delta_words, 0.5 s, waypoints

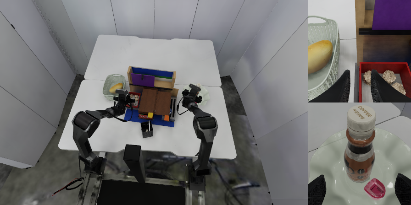R 313 943 652, 41 61 68, 86 1 -52, 80. L -168 925 628, 11 48 87, 99 0 -13, 23. Camera 1065, 2 85 52, 100 -3 0

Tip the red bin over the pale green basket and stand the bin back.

R up 1 tipaway 0 open 1 L right 2 down 19 away 9 close 1
